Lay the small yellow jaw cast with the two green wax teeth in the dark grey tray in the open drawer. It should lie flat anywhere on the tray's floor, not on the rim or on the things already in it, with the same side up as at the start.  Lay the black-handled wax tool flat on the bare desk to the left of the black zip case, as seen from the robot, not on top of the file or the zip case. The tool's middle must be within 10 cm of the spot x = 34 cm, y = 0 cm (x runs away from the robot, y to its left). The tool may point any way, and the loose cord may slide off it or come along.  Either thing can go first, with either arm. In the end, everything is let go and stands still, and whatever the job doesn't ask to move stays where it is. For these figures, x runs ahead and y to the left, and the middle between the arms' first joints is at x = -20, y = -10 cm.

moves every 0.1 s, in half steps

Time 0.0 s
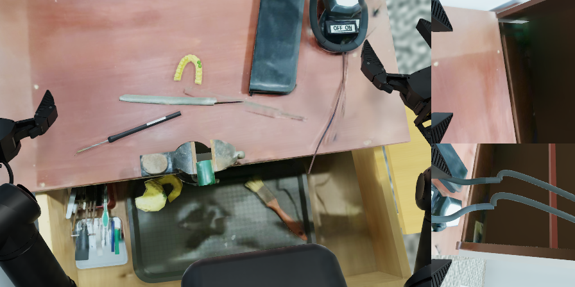C581 R580718344465525590593499536108e588713200 L407726318508559580599502488108e437719202

R492500497501494496500
R483502494501490492500
R463504487501476480500e574474494
R444506480502466472500e595464499
R435510475503456464500
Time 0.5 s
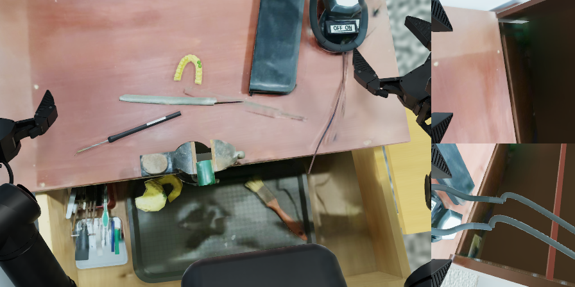C581 R573717342455528585586487549108e598709200 L407726318508559580599502488108e437719202

R421516471501452462500
R423514475504452458494
R418512477503450460494
R420512479503448460492
R422512481503450460495
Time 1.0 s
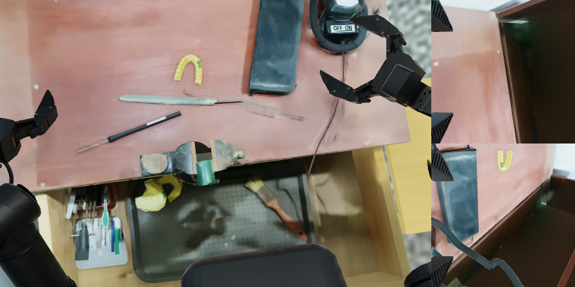C581 R551722335435549558542460581102e617699213 L407726318508559580599502488108e437719202

R421512485505450460495
R421512487505450460500
R423514489505450460500
R420512491505450460500
R420512493505450460500
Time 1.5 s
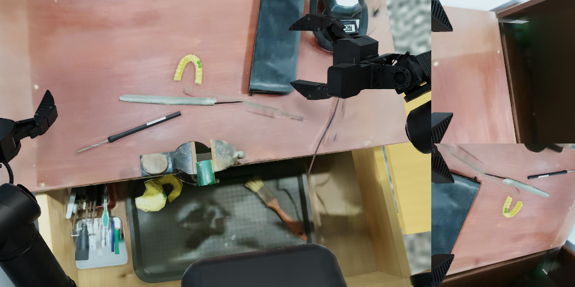C581 R532726330436571530487452587098e622690238 L407726318508559580599502488108e437719202

R420512495505450460500
R419512501505450460495
R413510502507450463495
R413510504507450465494
R415514503505450462500
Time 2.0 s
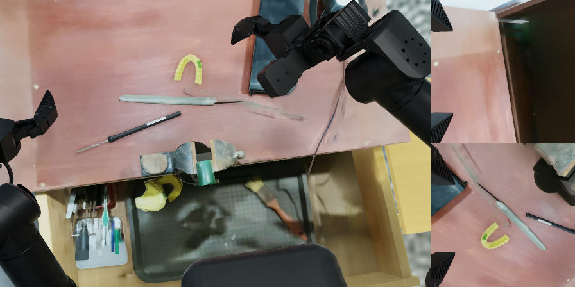C581 R514731329455589510440461570094e607689262 L407726318508559580599502488108e437719202

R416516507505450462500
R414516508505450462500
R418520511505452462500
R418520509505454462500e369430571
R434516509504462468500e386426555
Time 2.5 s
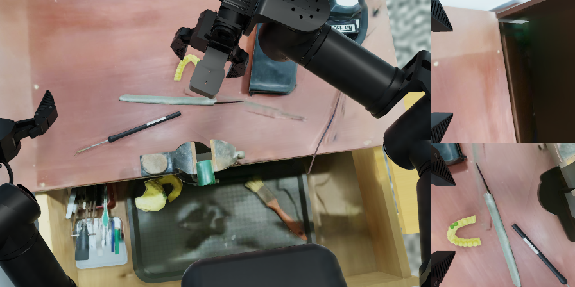C581 R492738329488599499406489531092e574678283 L407726318508559580599502488108e437719202

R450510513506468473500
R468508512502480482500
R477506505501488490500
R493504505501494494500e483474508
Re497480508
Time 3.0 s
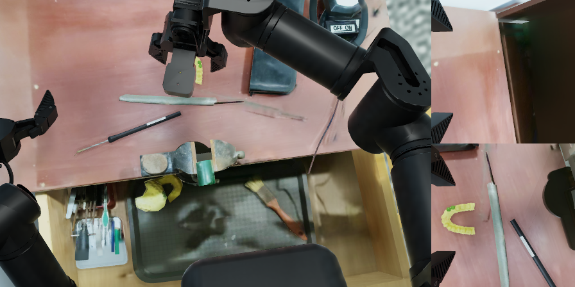C581 R486740331500600500401500517092e559669287 L407726318508559580599502488108e437719202

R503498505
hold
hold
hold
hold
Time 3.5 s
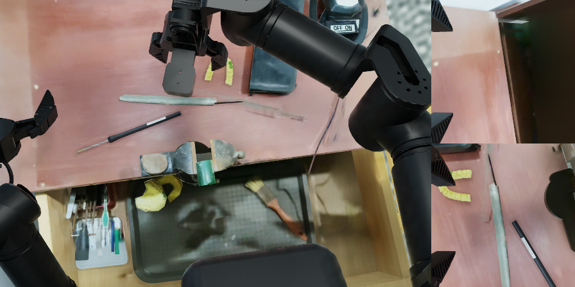C581 R486739331500600500401500517092e559668288 L407726318508559580599502488108e437719202

hold
hold
R520502501500504500490
R542504502500506500490
R562506502500508500484
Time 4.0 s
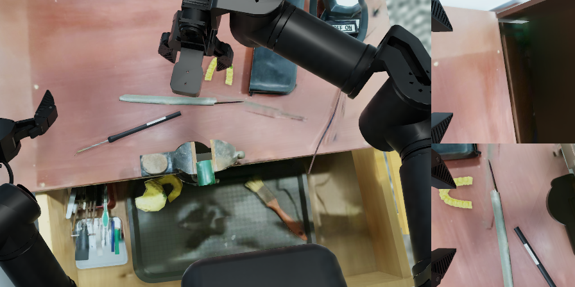C581 R491740331500600500402500520084e564668288 L407726318508559580599502488108e437719202

R566506501500508500489e572494504
R540504499500504500493e548484506
R534514503500502498492
R528522500500502500493
R532526500500504500495
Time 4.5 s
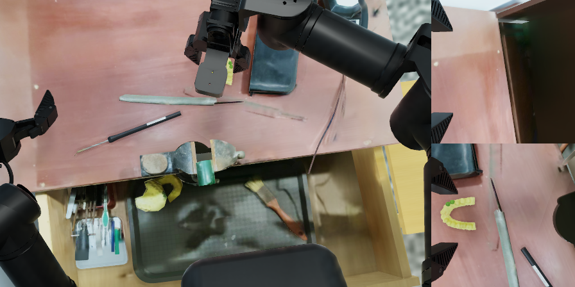C581 R500742332499600500403499523072e574668288 L407726318508559580599502488108e437719202

R518528500
R506526499e500496502
R502524498e497492504
R504516501
R504514503
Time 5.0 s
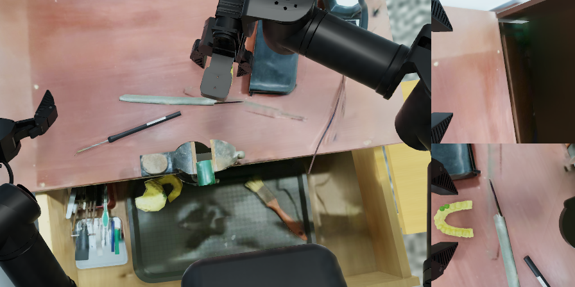C581 R502748332499600500403499524070e576668288 L407726318508559580599502488108e437719202

R500516500
R500518498
R498514498
R498508498500498500468
R498504498500498500468
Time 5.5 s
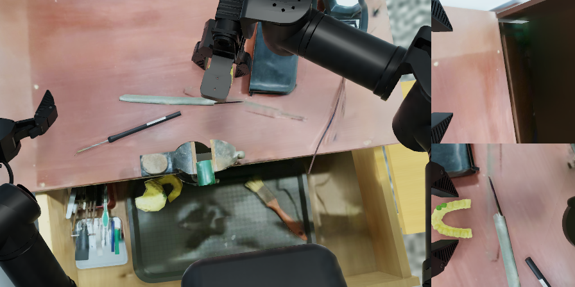C581 R502751332499600500403499524059e575669288 L407726318508559580599502488108e437719202

R500504498500498498475
R500504498500500498485
R500504498500500500485
R502504498500500500485
R502504498
R502504498
R502504498
R502504498
R502504498
R502504498
R502504498
R502504498
R502502498
R502488498
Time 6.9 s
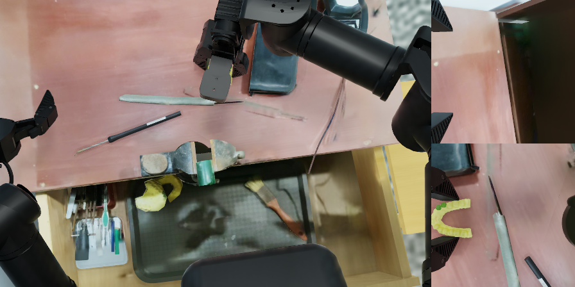C581 R502751332499600500403499524054e576668288 L407726318508559580599502488108e437719202

R502474498
R509438493
R517408490
R555428465502506502490
R591458440502512500490
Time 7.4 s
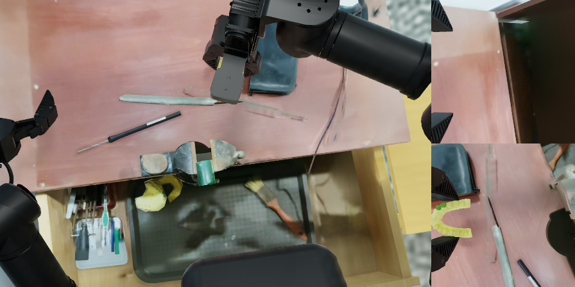C581 R510737326500600501404500528054e588665286 L407726318508559580599502488108e437719202

R614486421500512500490e637482456
R608492416500510502490e629476445
R604496405500512498490
R591498393498512500490
R565504378498510500490
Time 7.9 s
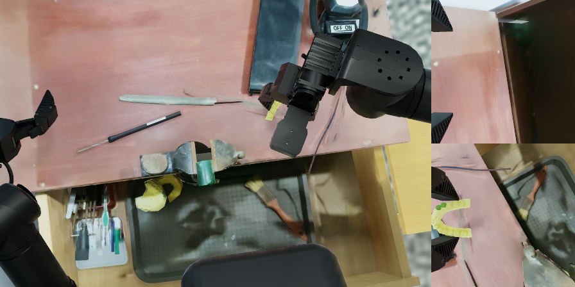C581 R535736303500600500408500539054e617662272 L407726318508559580599502488108e437719202

R550506372500512500490
R525508358500508500490
R516510357498508500490
R502518353496508499490
R498524354496510499490
